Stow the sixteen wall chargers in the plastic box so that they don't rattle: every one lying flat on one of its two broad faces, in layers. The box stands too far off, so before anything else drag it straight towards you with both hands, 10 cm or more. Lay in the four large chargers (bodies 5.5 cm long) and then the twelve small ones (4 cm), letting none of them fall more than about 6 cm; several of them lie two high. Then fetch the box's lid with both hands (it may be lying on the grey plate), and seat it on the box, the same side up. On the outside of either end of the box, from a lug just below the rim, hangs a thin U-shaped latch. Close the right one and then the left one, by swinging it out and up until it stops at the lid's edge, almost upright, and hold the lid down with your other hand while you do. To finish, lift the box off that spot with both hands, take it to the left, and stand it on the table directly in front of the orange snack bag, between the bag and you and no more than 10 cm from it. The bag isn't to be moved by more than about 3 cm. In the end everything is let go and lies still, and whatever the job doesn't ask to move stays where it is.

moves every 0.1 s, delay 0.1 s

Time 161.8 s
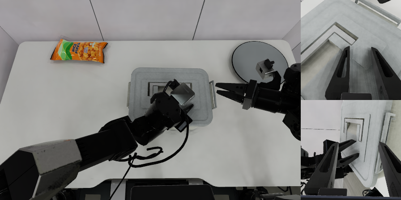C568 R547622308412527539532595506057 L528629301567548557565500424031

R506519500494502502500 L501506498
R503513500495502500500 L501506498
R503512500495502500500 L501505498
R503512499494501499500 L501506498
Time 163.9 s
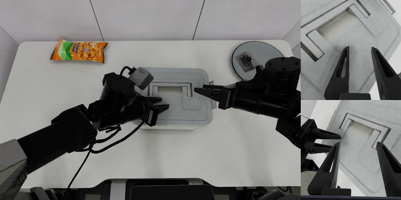C568 R530614304425548546566558548050 L507624298578551536561453436034

R443516490521488482489 L446463509486493475513
R448522492520489483489 L451475511486492476519
R453525493518491485493 L454485513486492478513
R464525495516492487500 L464499515486493479507
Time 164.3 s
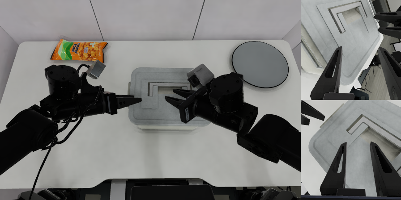C568 R511620302432551553569522569033 L488619300589535530545419462055

R473523496515492488500 L471509518486492479500
R486517497509496493500 L484520518487493481500
R494513497502498498500 L494528520487493483500
R498510498 L505525516489495485500
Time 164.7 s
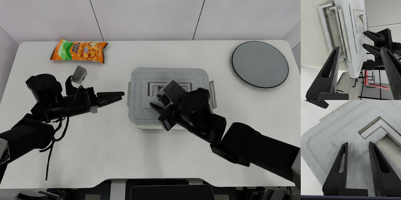C568 R503628301435551556566501575031 L478626305593518533523403489059

R499508499 L511522514490495486500
R499506499 L509511509496497492500
R499504499 L506501504502500497500
R499504499 L503488503506500498500
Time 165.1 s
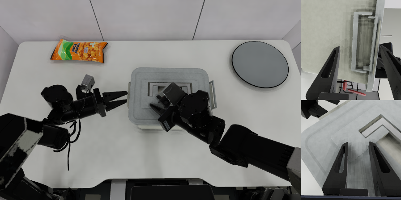C568 R502629301434549557566501575031 L480638308593513535511401507059

R500504499 L503482502508500498500
R500504499 L503481502508500498500
R499504499 L502481502508500497500
R500504499 L501485502506500498500
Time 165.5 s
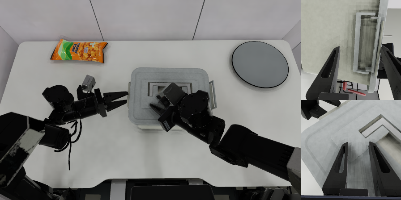C568 R502629301434549557566501575031 L480637309593511536510401505059

R500504499 L501492501503500499500
R500504499 L501495500
R500504499 L500497500
R500503499
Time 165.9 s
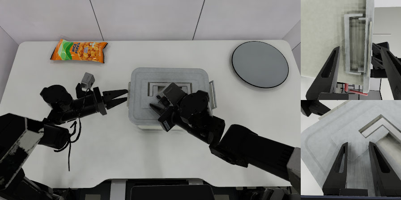C568 R502629301434549557566501575031 L481634309593509536509400501059

R500503499
R500503499
R500503499
R500503499
R500503499
R500502499
R500502499
R500502499
R500502499
R500502499
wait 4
R500505500 L508501502
R500508500 L515502504
R500508500 L517502502
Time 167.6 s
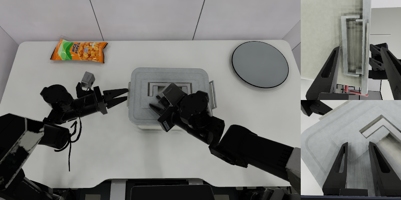C568 R502629301434548557566500576031 L482633310593508537509400500059

R501508500 L515503500
R501508500 L511501499
R501508500 L508498497
R502508499 L506496496
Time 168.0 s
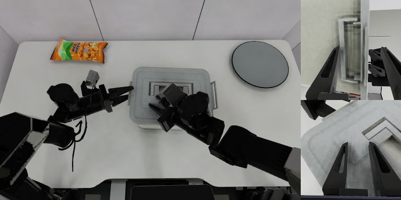C568 R502629301433547558566500576031 L485633311592508538509400500059

R501507499 L505493496
R501507499 L505494496
R502508500 L505496496
R501507499 L505496496
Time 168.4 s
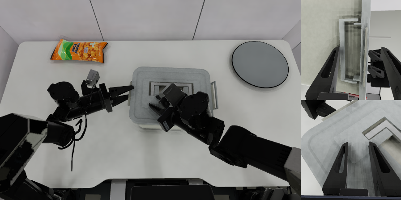C568 R502629301433547558566500576031 L485633311592510538510401502059

R501507499 L505496496
R502507499 L505496496
R502507500 L505496496
R501507500 L505496496
R501508499 L504497496
R502508500 L504497496
R502507500 L504497496
R501507500 L504497496
R501507500 L504497496
R502507500 L504497496
R502507500 L504497496
R501507500 L504497496
R501507500 L504497496
R502507500 L504497496
R501507499 L502495496
R501507500 L500494496
R501507500 L498494496
R502507500 L496493497
R502507500 L494493498
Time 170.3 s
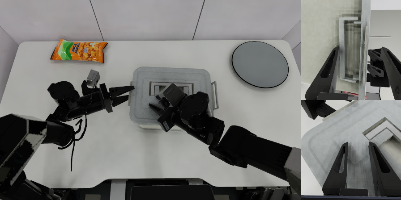C568 R502629301433547558565500576031 L485633311592510537510401503060

R502507500 L492492500
R502507500 L491493502
R502507500 L490499503
R502507500 L490501503
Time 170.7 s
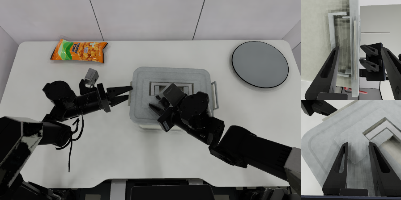C568 R502629301433547558565500576031 L484630309594508534508400500060

R502507500 L490502503
R502507500 L491502504
R502508500 L491501504
R502508500 L492501503
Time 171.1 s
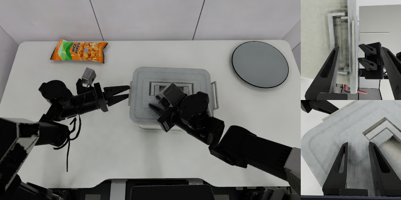C568 R502629301433547558565500576031 L483629309594508534508400500060

R502507500 L492499503
R501507500 L493499503
R502507500 L493499503
R502507500 L494501503
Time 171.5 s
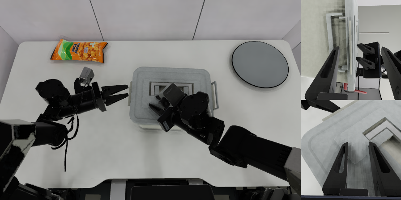C568 R502629301433547558565500576031 L481628309594508535508400500060

R502507500 L495502503
R502507500 L496503503
R501507500 L496503503
R501507500 L496504503
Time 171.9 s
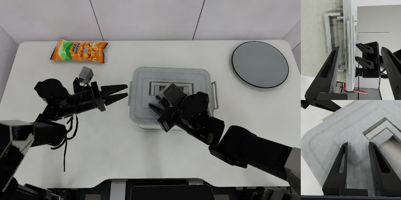C568 R502629301433547558565500576031 L481627309593508535508400500060

R502508500 L496503503
R502507500 L498502502
R502507500 L499502501
R502508500
